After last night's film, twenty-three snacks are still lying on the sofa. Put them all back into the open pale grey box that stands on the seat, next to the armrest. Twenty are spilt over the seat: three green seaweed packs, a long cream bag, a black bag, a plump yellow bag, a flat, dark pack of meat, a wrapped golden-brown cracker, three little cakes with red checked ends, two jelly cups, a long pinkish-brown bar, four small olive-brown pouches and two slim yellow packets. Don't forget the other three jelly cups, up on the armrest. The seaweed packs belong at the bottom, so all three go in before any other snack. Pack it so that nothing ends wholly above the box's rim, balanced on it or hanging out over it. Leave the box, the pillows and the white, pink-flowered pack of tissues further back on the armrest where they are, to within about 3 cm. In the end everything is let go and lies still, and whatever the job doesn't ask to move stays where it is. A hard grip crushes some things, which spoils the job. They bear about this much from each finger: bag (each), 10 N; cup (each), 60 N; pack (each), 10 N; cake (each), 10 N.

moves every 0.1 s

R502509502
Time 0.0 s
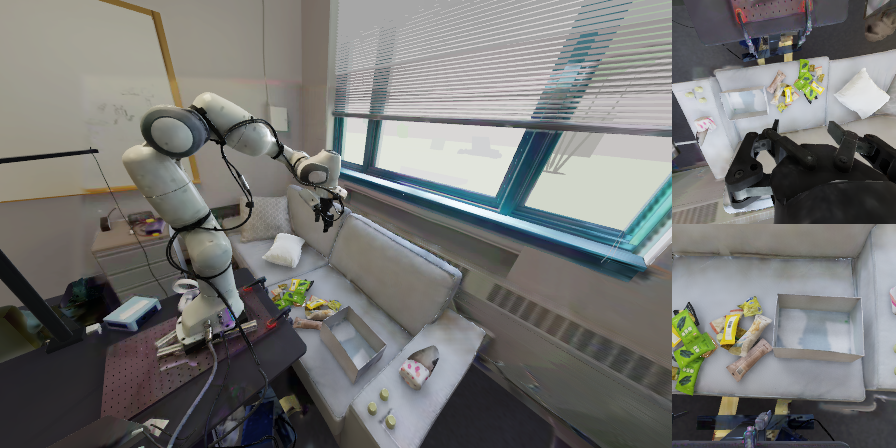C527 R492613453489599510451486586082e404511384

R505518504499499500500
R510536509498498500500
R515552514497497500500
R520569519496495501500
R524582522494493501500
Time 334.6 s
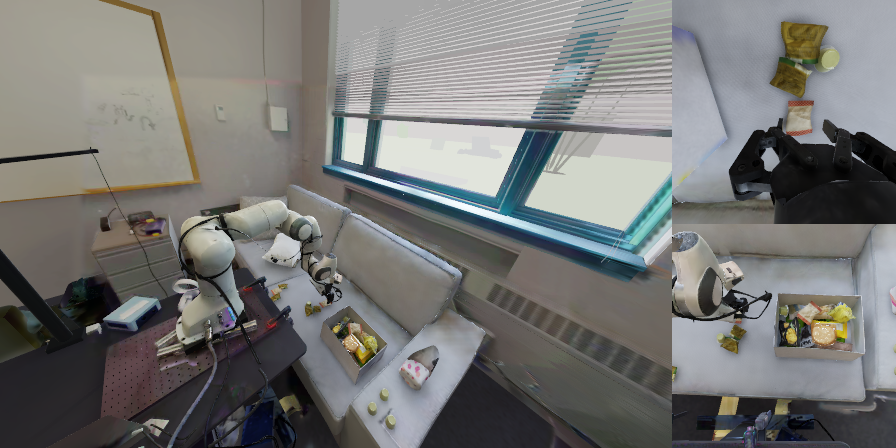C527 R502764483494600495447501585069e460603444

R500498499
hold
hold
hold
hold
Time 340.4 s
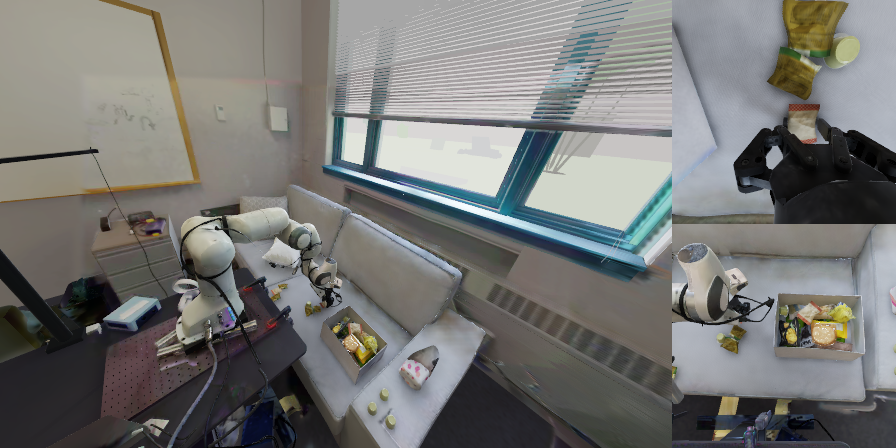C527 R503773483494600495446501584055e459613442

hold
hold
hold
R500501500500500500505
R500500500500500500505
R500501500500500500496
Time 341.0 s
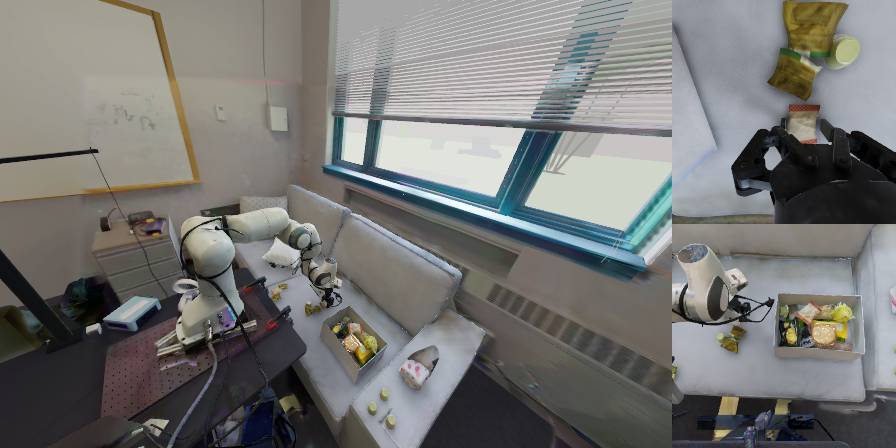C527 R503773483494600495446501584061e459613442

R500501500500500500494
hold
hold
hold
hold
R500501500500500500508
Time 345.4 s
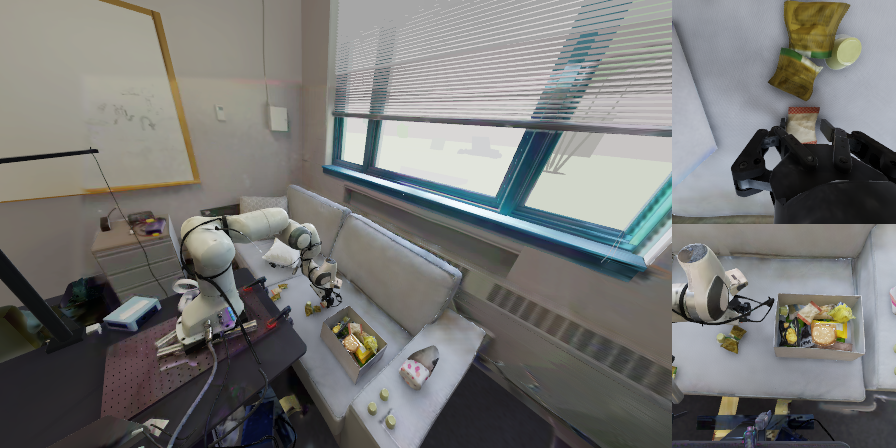C527 R503773483494600494446502584060e458614442

R500499501500500500491
R500499501500500500494
hold
hold
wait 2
R500500500500501500508
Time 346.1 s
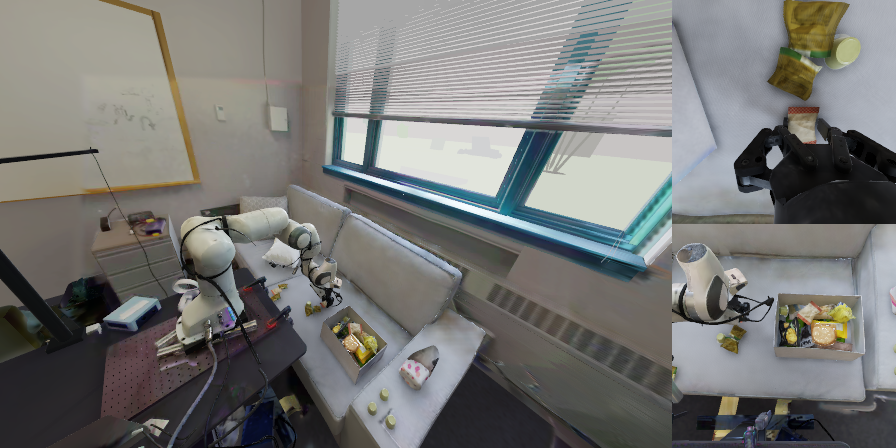C527 R503773483494600494445502584054e458614443

R500500500500501500508
R500500500500501500496
R500500500500500500491
R500500500500500500494
hold
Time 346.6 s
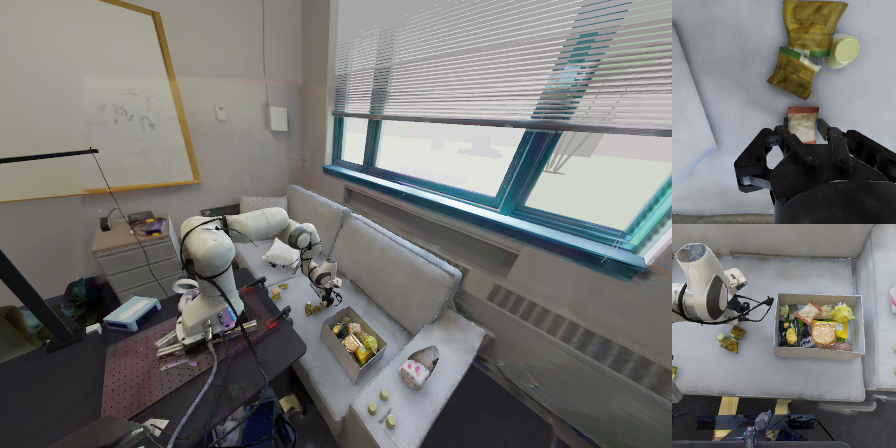C527 R503773483494600494446502584053e458614443

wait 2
R499501499500500500508
R499501499500500500508
R500501499500500500496
R500500500500500500491
R500500500501500500494
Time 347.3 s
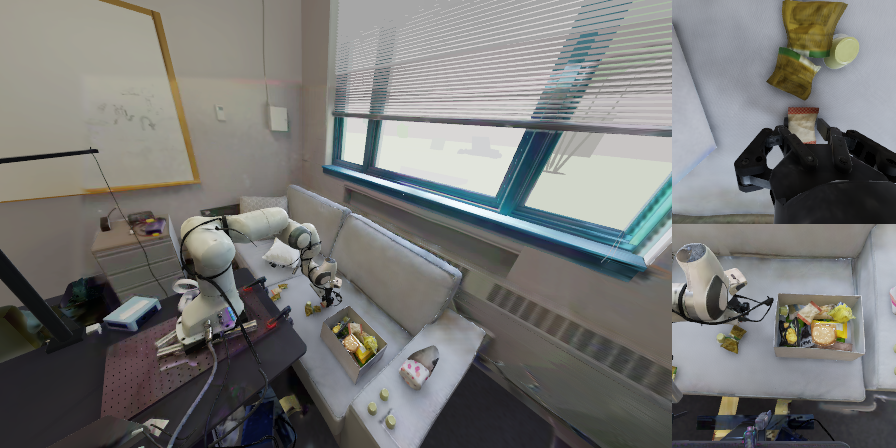C527 R503773483494600494446502584052e458614443

hold
hold
hold
R500500500500500500508
R500500500500500500508
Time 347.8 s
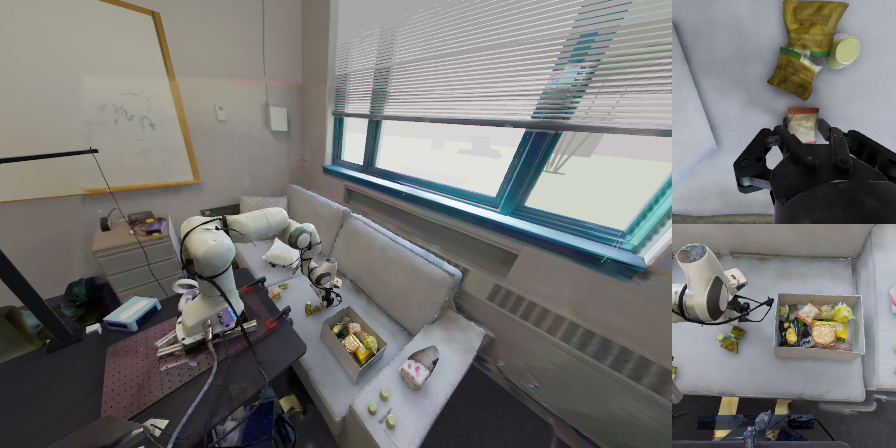C527 R503773483494600494446502584054e458614443

R500500500500500500496
R500500501500500500491
R500500502500500500494
hold
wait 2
R500500501500500500508
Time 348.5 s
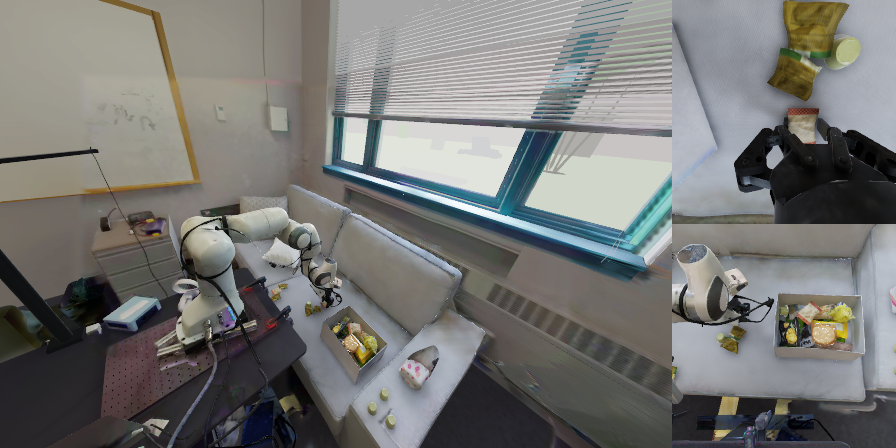C527 R503773483494600495446502584053e458614443

R500500501500500500508
R500500501500500500496
R500500501500500500491
R500500501500500500494
hold
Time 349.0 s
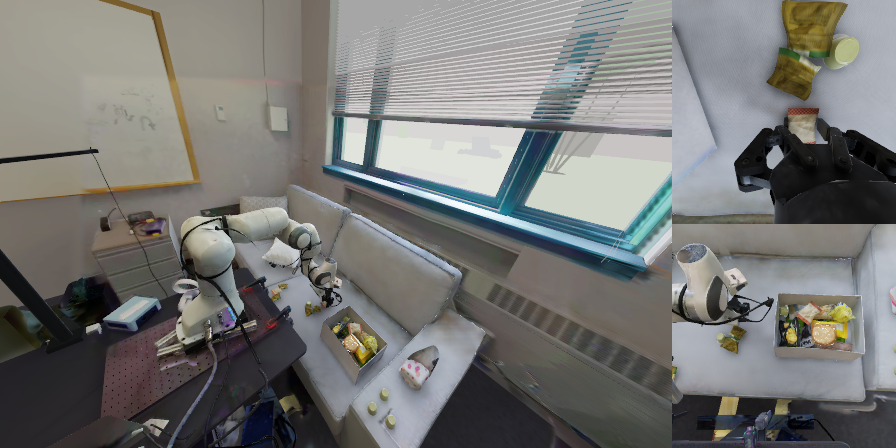C527 R503773483494600495446501584052e458613443

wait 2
R500500499500500500508
R501500499500500500508
R501500500500500500496
R501500500500500500491
R501500500500500500494
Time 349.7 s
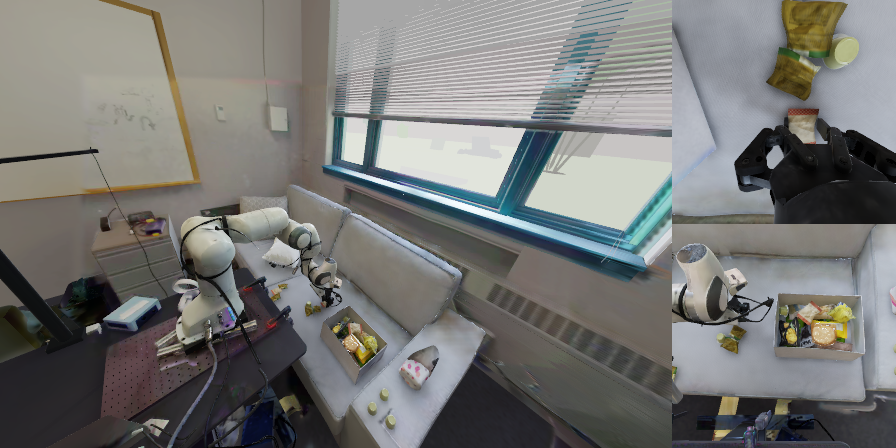C527 R503773483494600495446501584051e458613443

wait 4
R500493500
R500486500
R500471500
R500458501
R499439500
R498426498500499500500
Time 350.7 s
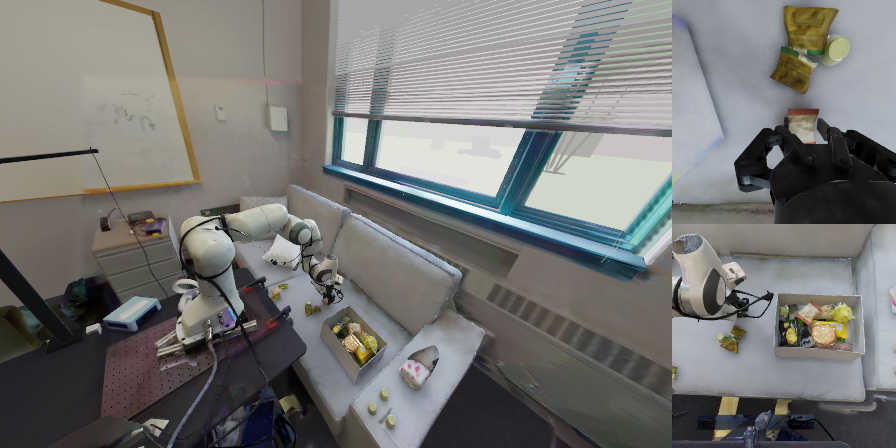C527 R505765484495600495446501584051e460606443

R502413488501498500500
R504405479501497500500
R514410461501496500500
R522417447501495500500
R531437434502494500500
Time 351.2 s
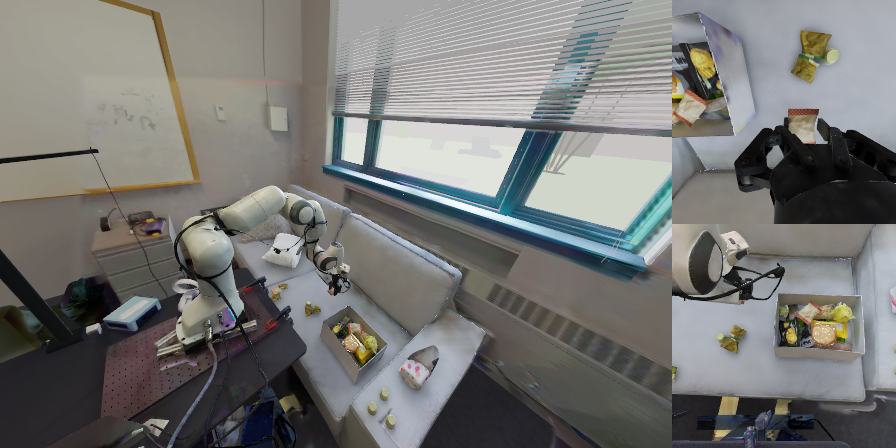C527 R515739476498600496446502584051e464582439

R537455427502494500500
R539472427503493499500
R539484432503493499500
R535493442503493499500
R532498451503494499500
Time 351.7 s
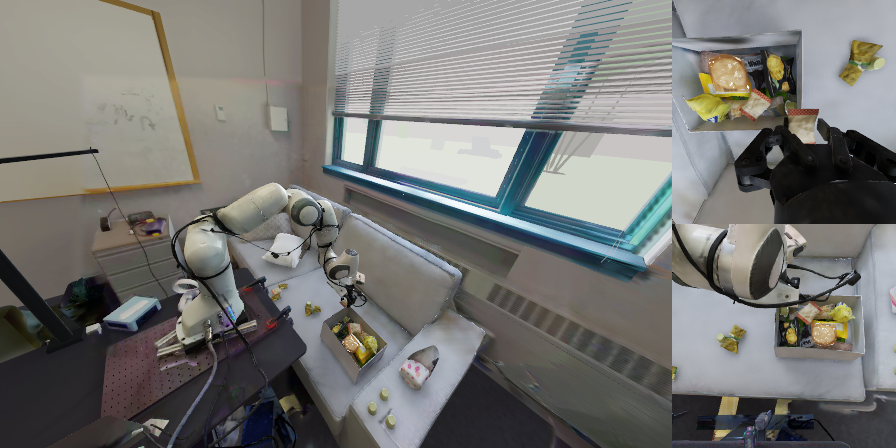C527 R533732447499600497443502582051e473574423

R525512467503494499500
R520525480503495499500
R513536495503495499500
R507543504503495499500
R504541510502496499500
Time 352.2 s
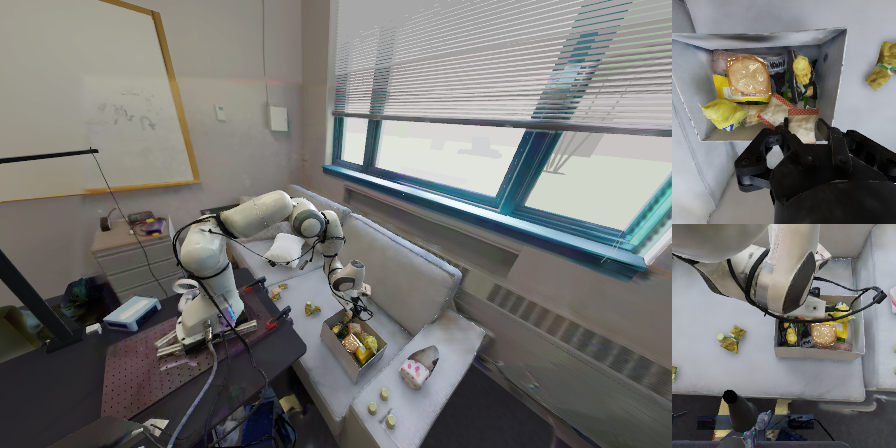C527 R538741437498600498442501581051e478581416

R504536511502496499500
R506527511502496498500
R507519510502496498500
R506510509502497498500
R506504509502497498500
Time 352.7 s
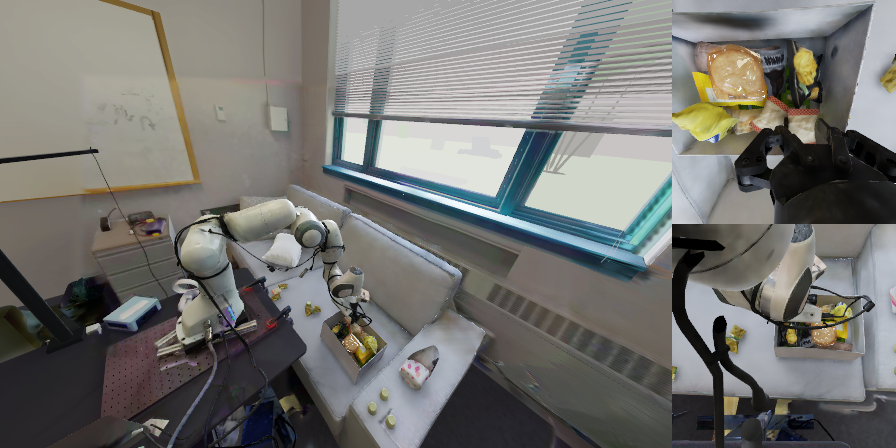C527 R538750437498600498441500581051e479591417

R505500509502497498500
R504498508502497499500
R504498508502497499500
R504498508502497499500
R503498508502497499500
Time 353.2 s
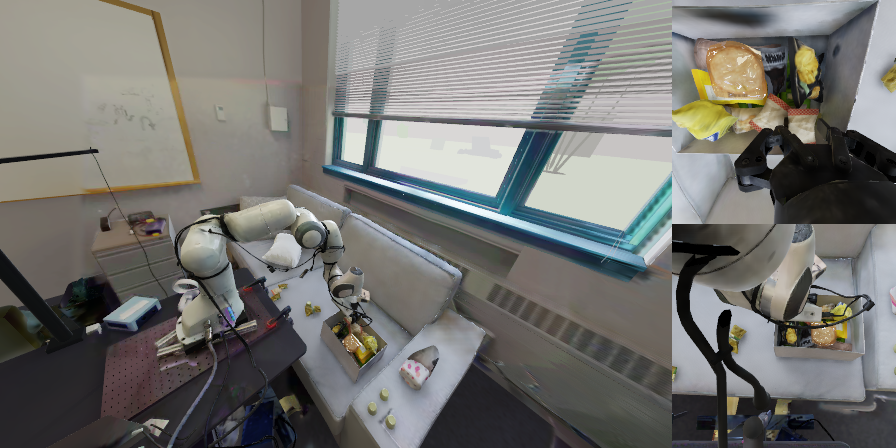C527 R538750438499600498441501581051e479591417

R502498507502498499500
R501499505
R501500502
hold
R500500500500499500508
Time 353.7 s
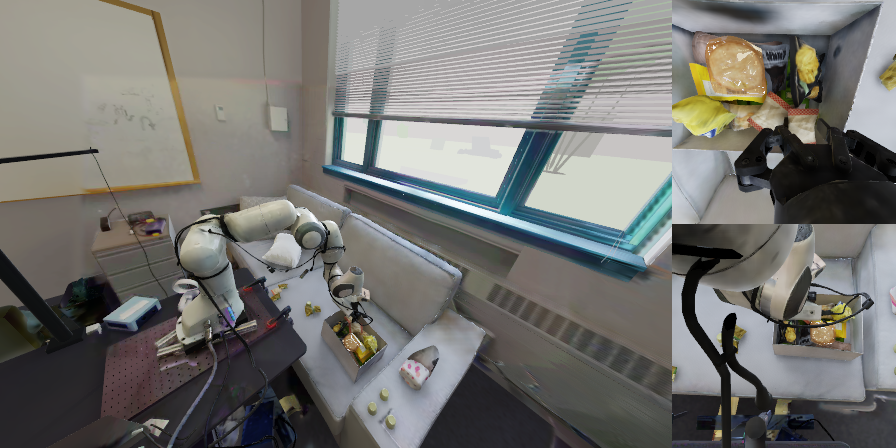C527 R539750439499600500439500580051e479591416

R500500500500500500508
R500492500500500500506
R498486497
R496472496
R493458496
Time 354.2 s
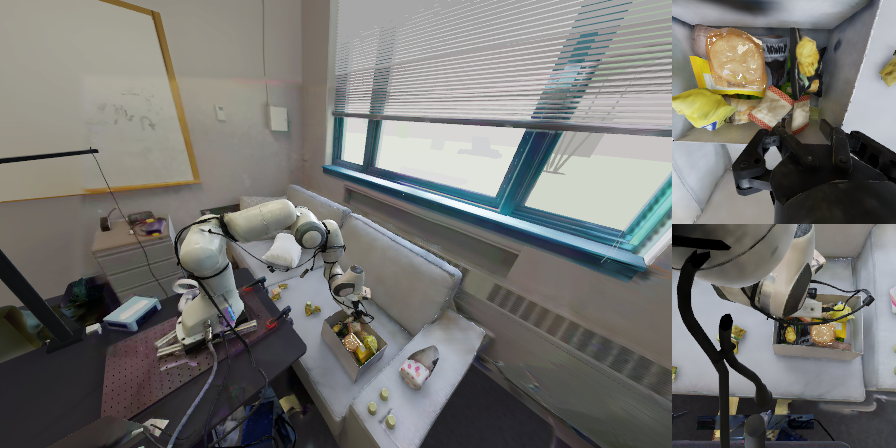C527 R541747441501600501439500579059e479589416

R480442497497500503523
R468431498496500505523
R453429499494500507521
R442430499492501509512
R440439497491502509500
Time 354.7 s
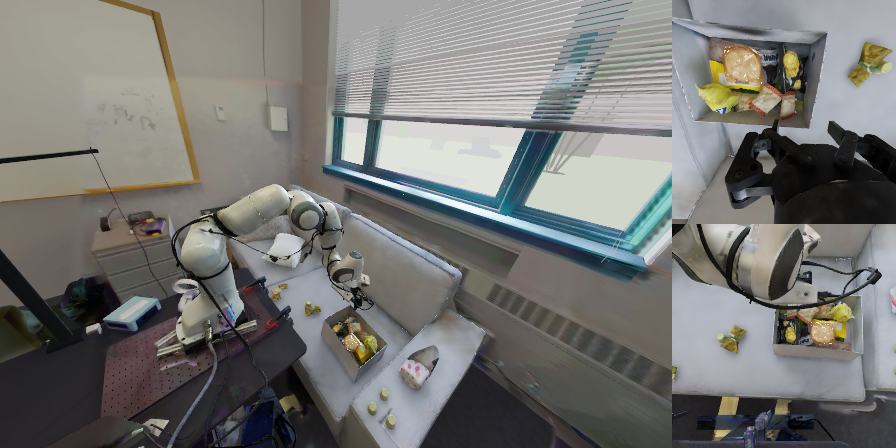C527 R537730445500600501437499577082e476573418

R444447493491504508500
R454459489492504506500
R463468486494504505500
R473478484495505504500
R480485483495505503500
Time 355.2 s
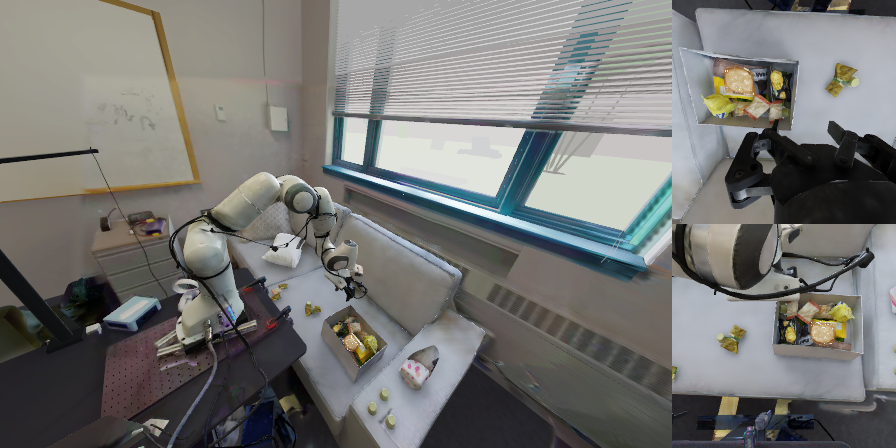C527 R525717448495600497436499577082e469559421

R484489484495505503500
R486491486496504503500
R487491487496504503500
R488491488496504502500
R490491490497504502500
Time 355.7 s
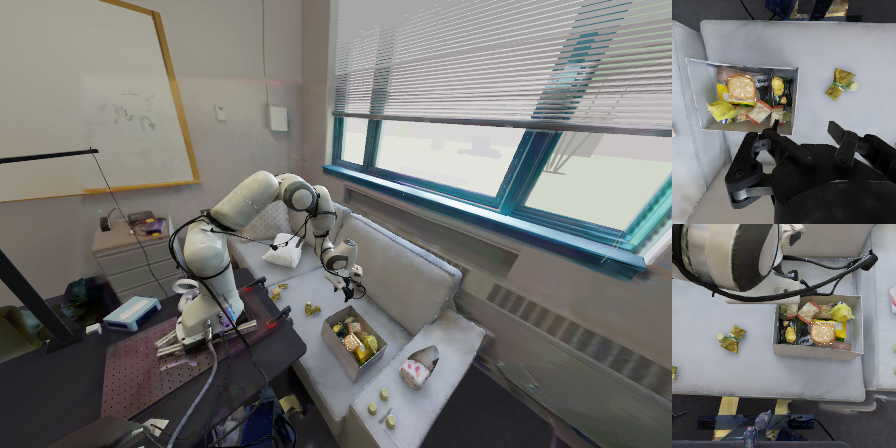C527 R523716445493600494438500578082e468558421

R492493494498503501500
R495496498
R498499500
hold
R501502501
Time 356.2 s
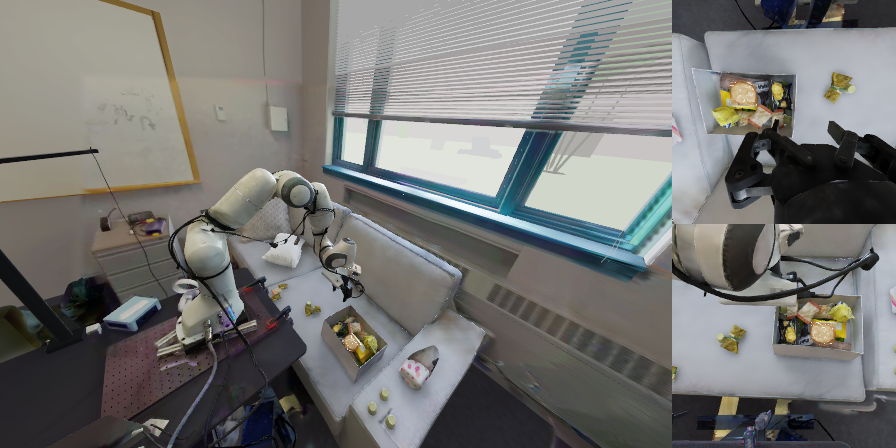C527 R521714444492599493439501580082e466555421

R502503500
R502503500
R502503501
R502503501
R502503501
R502503501
R502503501
R502502501
R502502501
R502502501
R502501501
R502501501
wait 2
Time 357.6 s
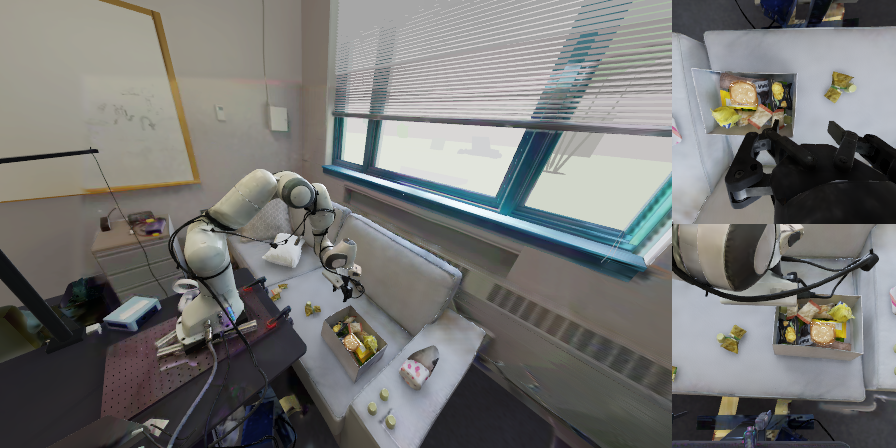C527 R521715444492599493440501580082e466556422

hold
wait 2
R494506505500501500490
R489511509500502500490
R477523519500507499492
R468533528500511498500
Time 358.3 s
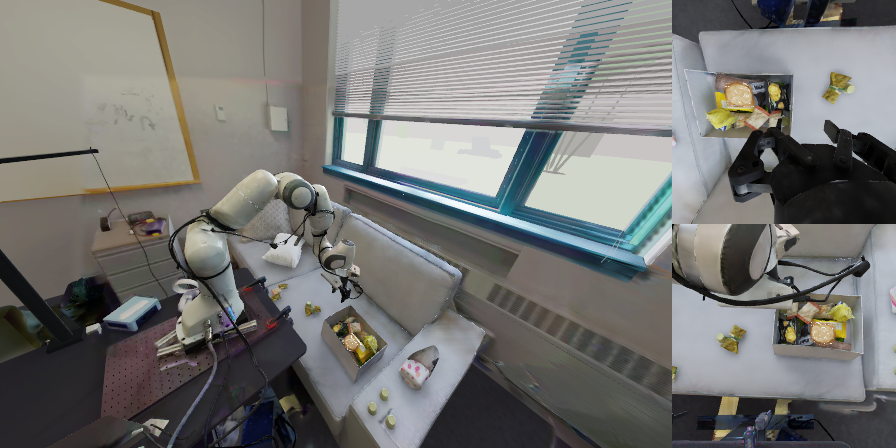C527 R518718447491599493441500581072e466558424

R457545538499517497500
R449554543499522497500
R446559545498525496500
R448561545498526496500
R458561539499523496500
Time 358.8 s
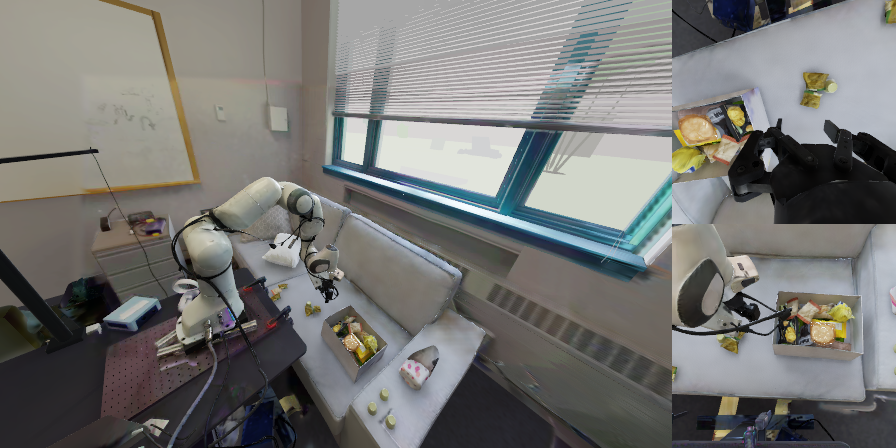C527 R498737462492599494463502593072e462572438

R467561532499519496500
R480556521500513497500
R489552513500509497500
R497541508500506498500
R501531506500504498500
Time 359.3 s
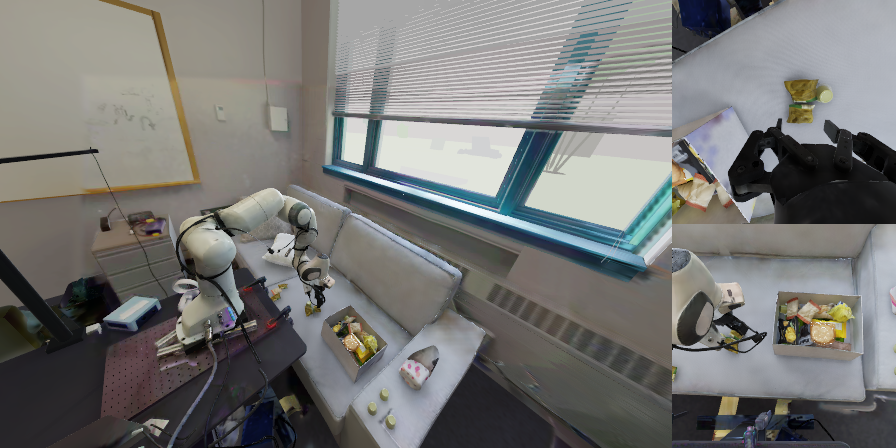C527 R490756468493600494474504596072e458588446

R503519506501504498500
R503509506501503498500
R502503506501503499500
R501500505
R500499504
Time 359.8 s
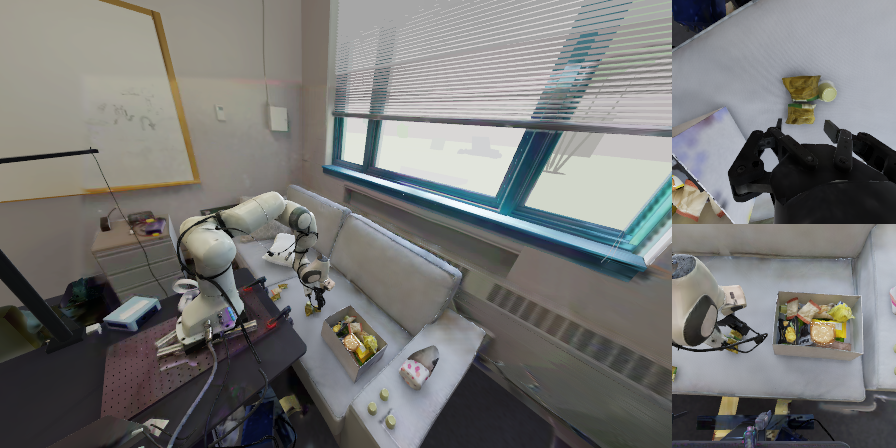C527 R491759469494600495475504597072e458593446

R499500503
R498500502
R498500502
hold
hold
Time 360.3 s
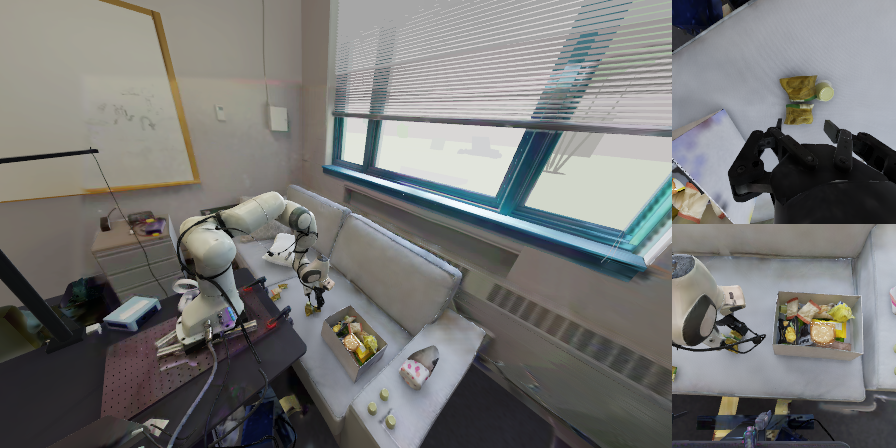C527 R490759469494600495477503597072e458593446

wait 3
R499502499
R497505499
R496506499499499499500
R495508500
R495509501499498499500
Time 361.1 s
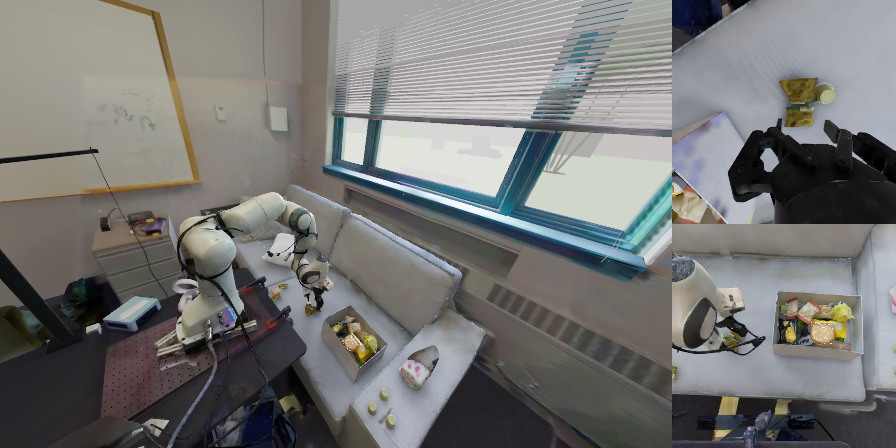C527 R489761469494600495477504597072e458594446

R496508502
R498509502
R500509501
R501510501
R501511501
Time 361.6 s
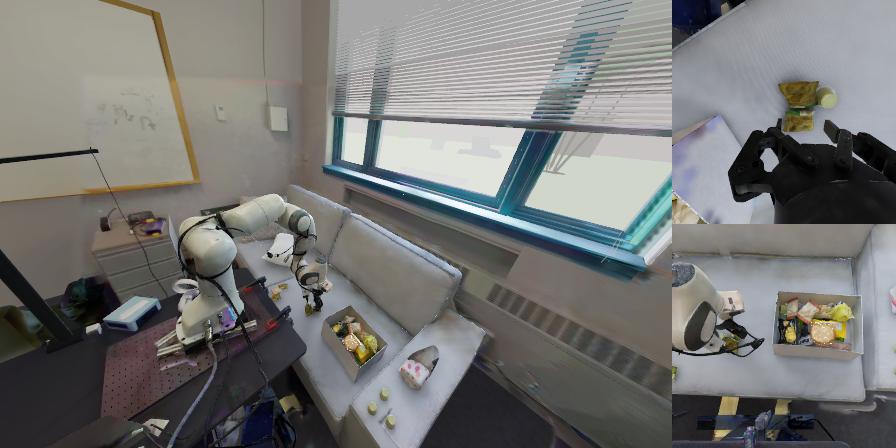C527 R488763469494600495476504597072e457596447

R501511501
R501511501
R501511501
R501511501
R502512501
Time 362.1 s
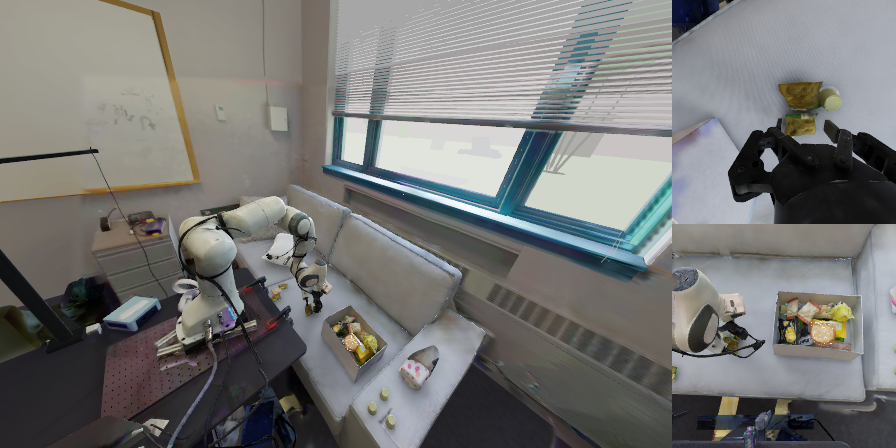C527 R488767469494600495476504597072e457600447

R502512501
R502511501
R502511501
R502509501
R502508501
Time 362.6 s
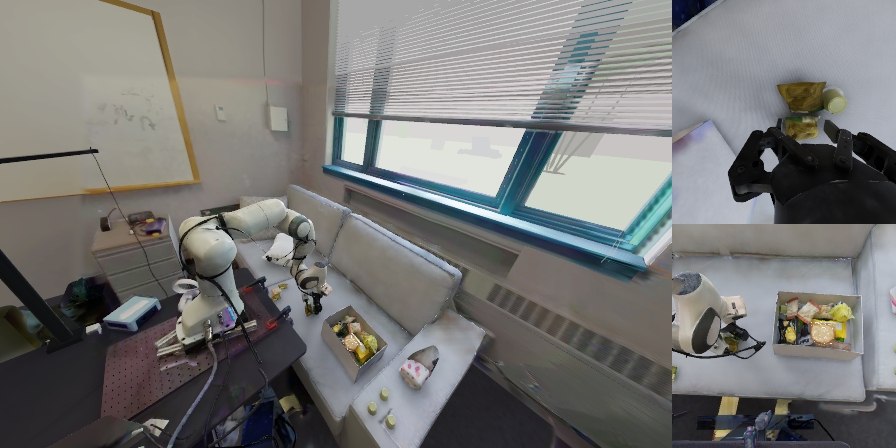C527 R487770469494600495476504597072e457603447

R502506501
R502504501
R502502501
R502501501
R502501501
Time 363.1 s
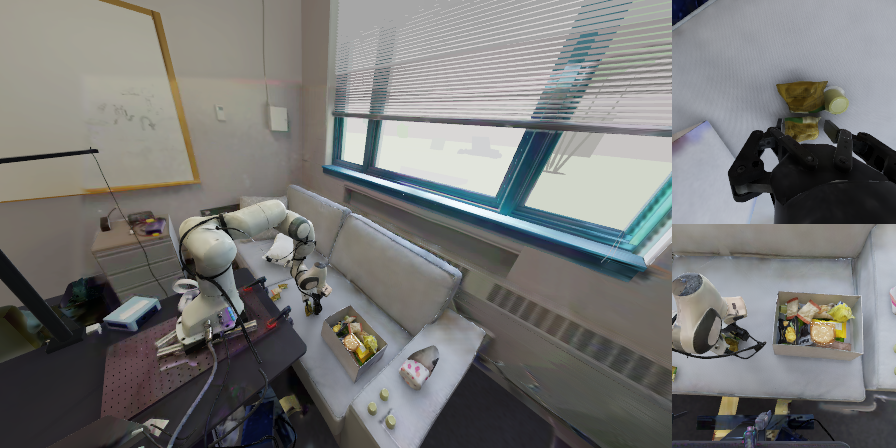C527 R488771469494600495476504597072e457604447

hold
hold
hold
hold
R501500498
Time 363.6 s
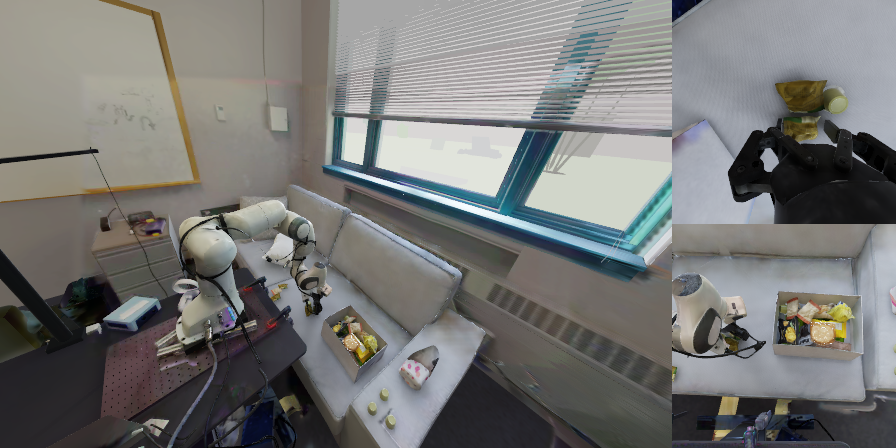C527 R488772469495600495476504597072e457605447

hold
R500500499500500500460
R500500499500500501460
R499500499500500501460
R499499499500500501462
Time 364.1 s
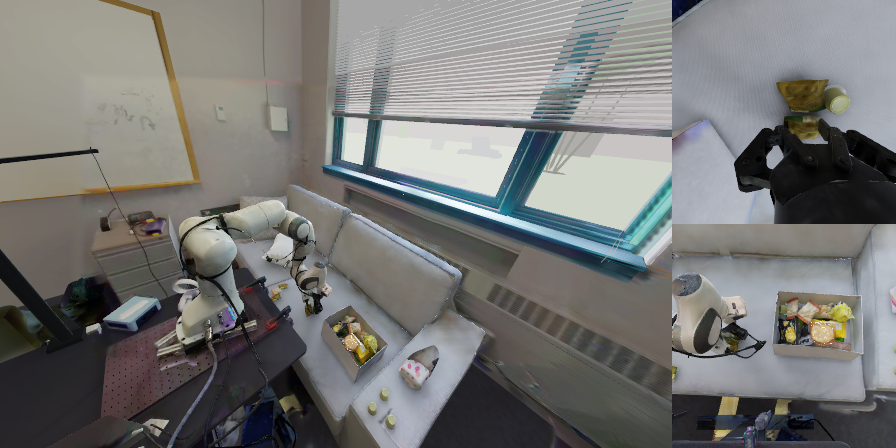C527 R488772469495600494476504597051e456604447

R499500500500500501471
R499500499500500501472
R499500499500500501472
R499500499500500501472
R499492499
R499485500
R499471500
R499458500
R499440498500499501490
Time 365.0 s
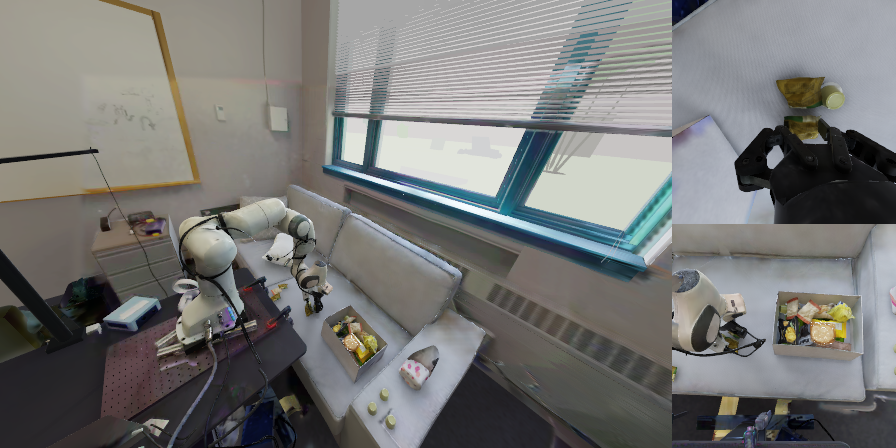C527 R489768470495600495476504597051e457600447

R499427496500498501490
R504415486500495501490
R508408476500493501490
R517413457501491501490
R525420443501490501490
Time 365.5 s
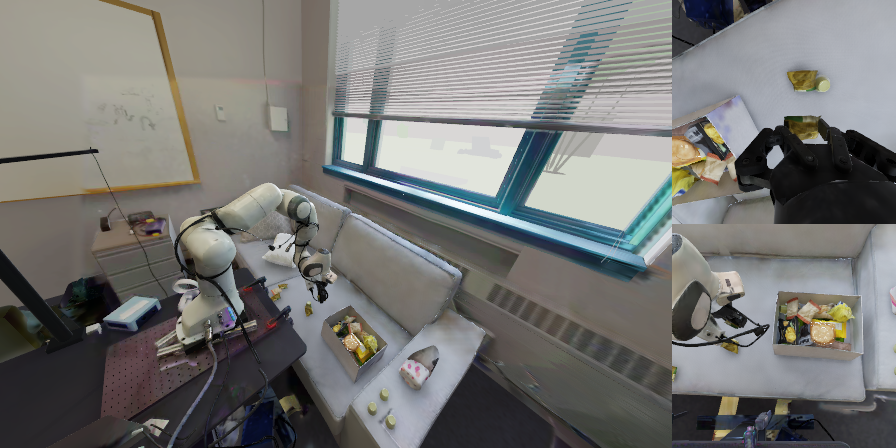C527 R496743466497600496471503596051e459579443

R532439429501489501490
R538456423501488501490
R540472422502487501490
R542483425503487500490
R543489429503487500490
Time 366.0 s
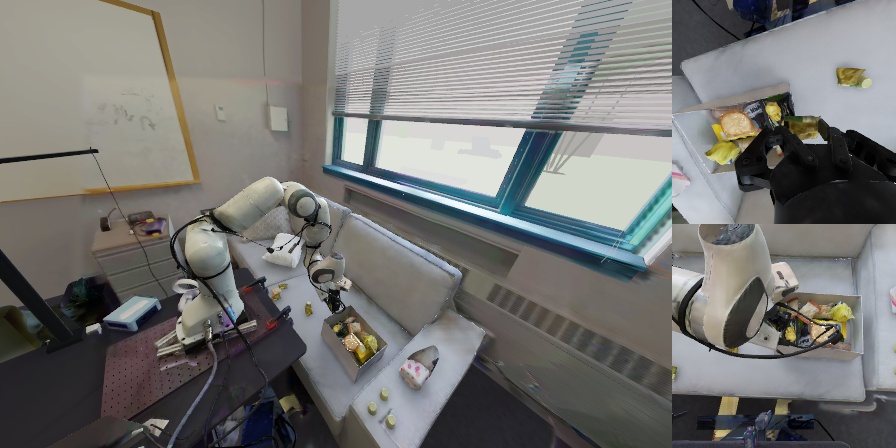C527 R513732436497600495460503591051e470566423

R544491434504487499490
R547492438504487499490
R550493440504487498490
R550494443504488499490
R549497445504489499490
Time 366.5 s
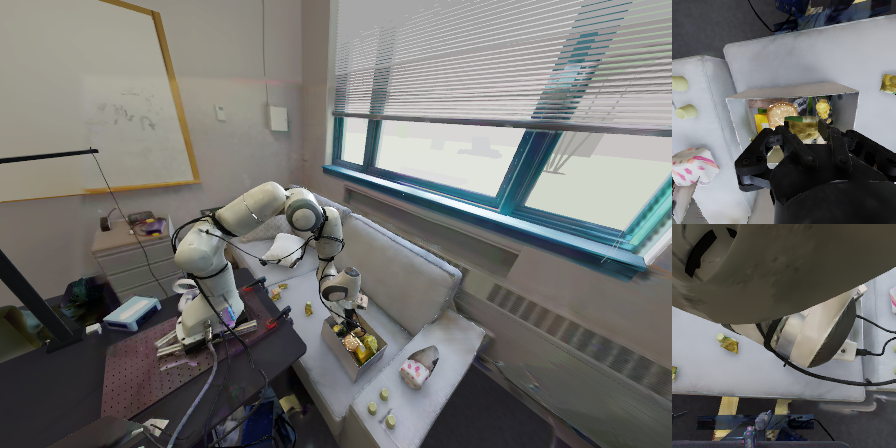C527 R530730408499600497448502586051e478567402

R546502450503490499490
R544507455503491499490
R536521468503493499490
R530533479503494499490
R520542492503496499490
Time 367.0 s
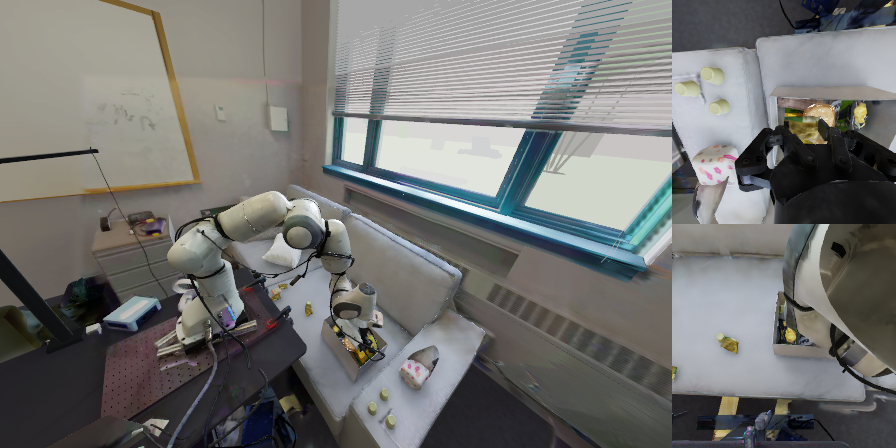C527 R543733389499600498443501582051e482573388

R514546501502496499490
R510543507502497499490
R509536509502497499490
R510527508502497498490
R510519507502497498490
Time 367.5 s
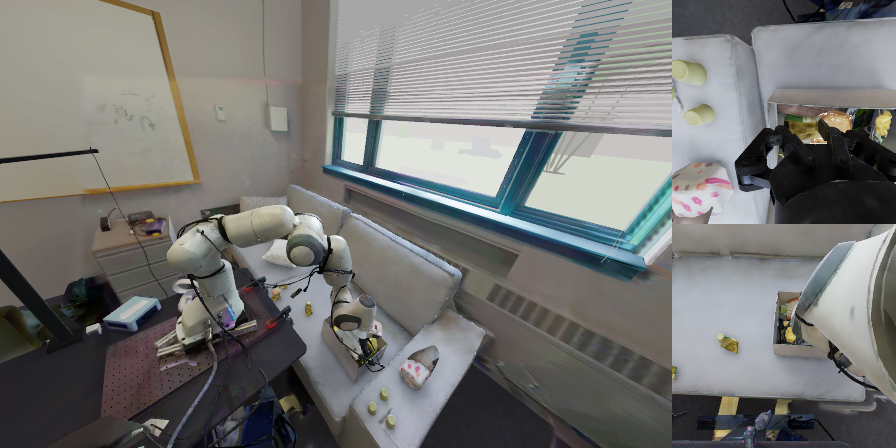C527 R543747388498600499442500582050e484586387

R510511507502498498490
R509505507502498498490
R508501507502498498490
R507500507502498498490
R506499507501498498490
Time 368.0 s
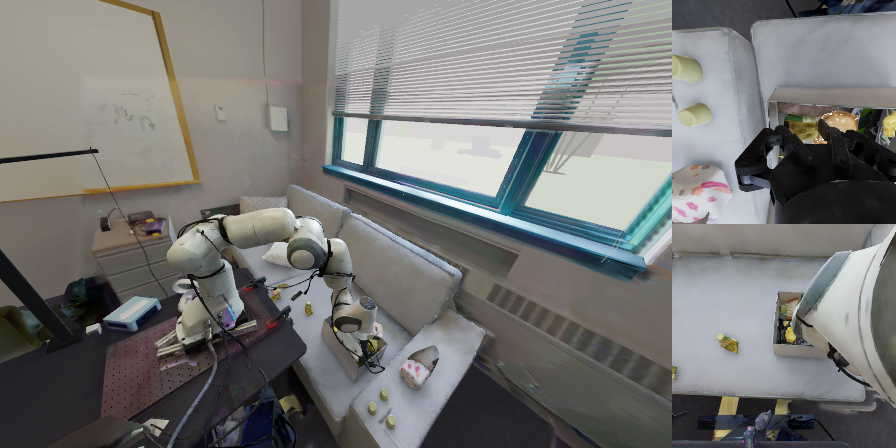C527 R544749388498600499442500581050e484589387

R505499506501498498490
R504500505
R503500504
R502500502
R502501501
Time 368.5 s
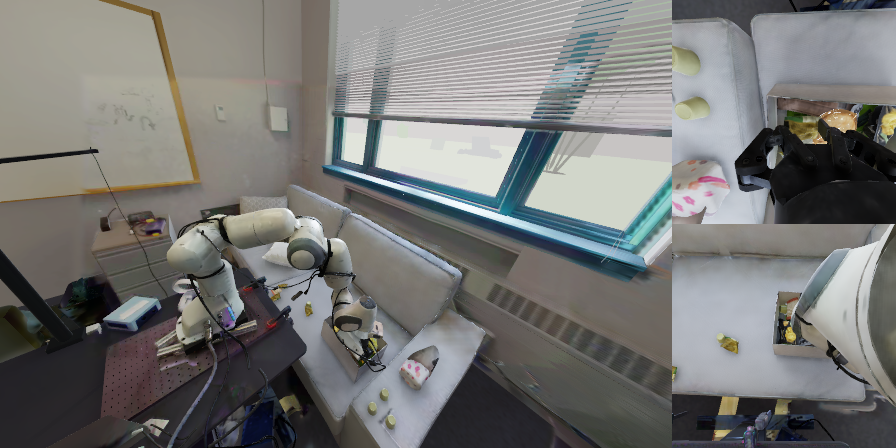C527 R545749390499600499440500580050e484589387

hold
hold
R500500500500500500514
R500499500500500500508
R500491500500500500508
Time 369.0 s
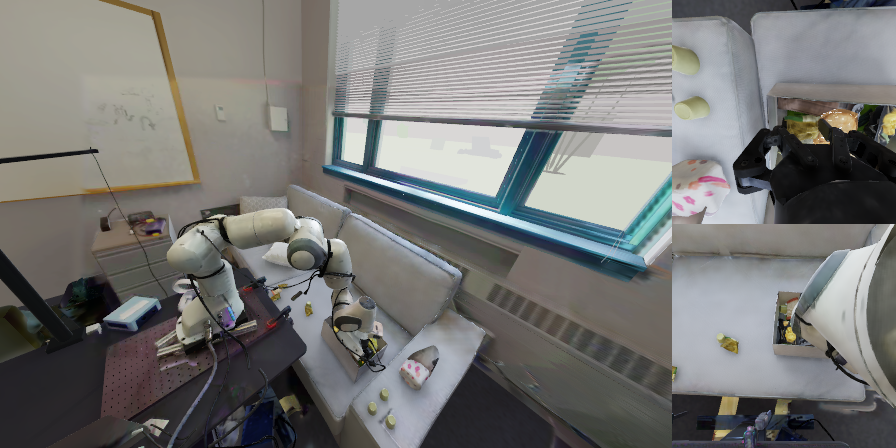C527 R545749390500600500440500580056e484589387

R500483500
R499468504
R497453508
R492445528500500502524
R487442546499500504524
